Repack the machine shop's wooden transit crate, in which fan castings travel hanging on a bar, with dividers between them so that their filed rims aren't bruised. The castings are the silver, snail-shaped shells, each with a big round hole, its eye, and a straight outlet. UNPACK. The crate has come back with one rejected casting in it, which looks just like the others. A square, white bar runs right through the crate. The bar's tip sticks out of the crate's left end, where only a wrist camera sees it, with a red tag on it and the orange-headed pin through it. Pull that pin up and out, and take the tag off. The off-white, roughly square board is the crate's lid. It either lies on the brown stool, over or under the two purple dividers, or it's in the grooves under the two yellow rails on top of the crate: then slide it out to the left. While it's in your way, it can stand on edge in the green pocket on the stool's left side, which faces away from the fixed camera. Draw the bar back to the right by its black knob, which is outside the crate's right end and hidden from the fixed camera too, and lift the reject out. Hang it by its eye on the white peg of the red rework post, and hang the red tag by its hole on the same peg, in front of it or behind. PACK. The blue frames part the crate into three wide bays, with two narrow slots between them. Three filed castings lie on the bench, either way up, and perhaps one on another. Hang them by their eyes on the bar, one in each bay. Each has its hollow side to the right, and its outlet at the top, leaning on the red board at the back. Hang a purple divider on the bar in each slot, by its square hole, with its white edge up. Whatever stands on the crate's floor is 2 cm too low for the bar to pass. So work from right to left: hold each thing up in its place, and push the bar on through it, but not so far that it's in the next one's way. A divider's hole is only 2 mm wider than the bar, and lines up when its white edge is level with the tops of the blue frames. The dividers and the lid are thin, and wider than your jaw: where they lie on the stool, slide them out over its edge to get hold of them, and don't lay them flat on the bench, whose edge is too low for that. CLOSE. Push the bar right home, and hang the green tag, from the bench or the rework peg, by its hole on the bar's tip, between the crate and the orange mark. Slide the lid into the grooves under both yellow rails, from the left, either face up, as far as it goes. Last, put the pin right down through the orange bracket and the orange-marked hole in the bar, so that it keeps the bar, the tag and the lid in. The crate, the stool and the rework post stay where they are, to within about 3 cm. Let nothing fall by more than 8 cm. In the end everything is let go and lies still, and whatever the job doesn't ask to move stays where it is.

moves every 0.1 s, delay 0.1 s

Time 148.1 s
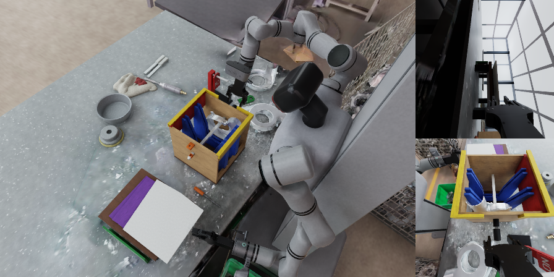C556 R533731451485597479420500560055e592667485 L491752321405500532500400500031e580705315

L494500504
L490500507
L490500507
L495500503
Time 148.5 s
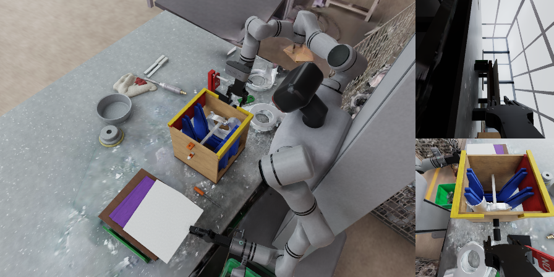C556 R533731451485597479420500560055e592667485 L488752324405500532500400500031e580705315

L496500503
L495500503
L495500503e500497492
L495500503e500497490
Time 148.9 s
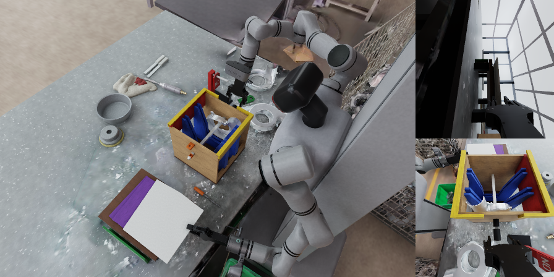C556 R533731451485597479420500560055e592667485 L486752326405500533500400500031e580705314

L495500501
L495500501
L498501501
hold
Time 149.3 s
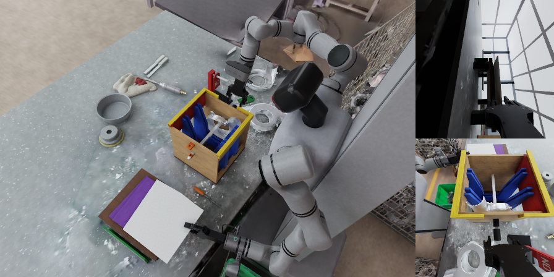C556 R533731451485597479420500560055e592667485 L485752326405500532500400500031e580704313

hold
hold
L500500500501500500470
L500499500501500500470
